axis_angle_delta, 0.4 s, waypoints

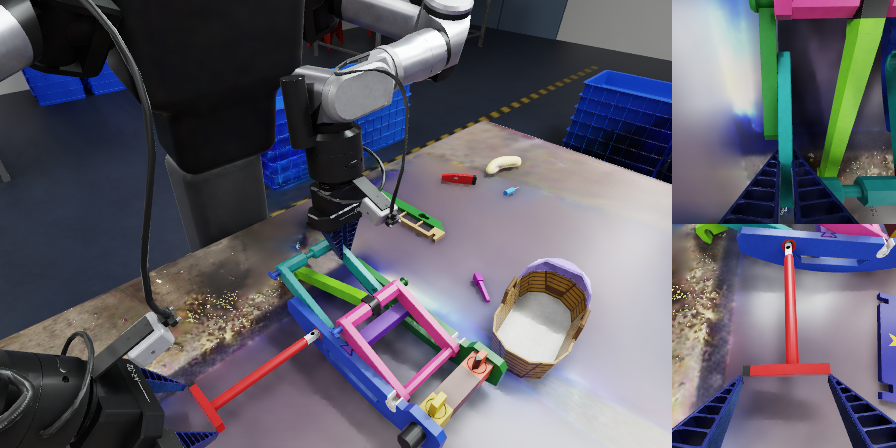R 400 -287 55, 1 70 -71, 100 4 5, 87. L 313 38 75, 19 0 -98, 4 -100 1, 12. Camera 720 -321 550, -61 51 -60, 64 77 0

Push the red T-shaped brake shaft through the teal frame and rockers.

right position: -0.1 0.8 0.0; rotation: -0.61 0.15 -0.77 0.3; gripper: 4.6
left position: 0.0 0.0 0.0; rotation: -0.25 0.41 0.88 0.1; gripper: 0.0
